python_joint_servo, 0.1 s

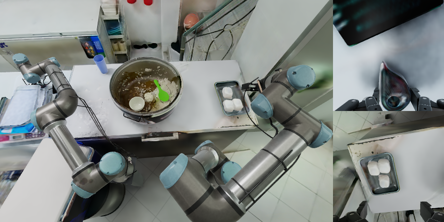R joints 45 -127 110 -94 -71 -41, 372 -366 431, 47 -1 -88, 1 100 0, 87. L joints 133 -15 19 -105 -78 -46, 564 1091 17, 0 27 -96, -100 -2 0, 54. Camera -141 33 1090, 47 2 -88, 8 -100 2
right.servo_j([0.782, -2.209, 1.914, -1.644, -1.236, -0.713])
right.gripper.move(0.087)
left.servo_j([2.328, -0.258, 0.327, -1.830, -1.368, -0.810])
left.gripper.move(0.054)

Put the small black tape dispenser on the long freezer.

left.servo_j([2.315, -0.291, 0.311, -1.776, -1.366, -0.824])
left.gripper.move(0.013)
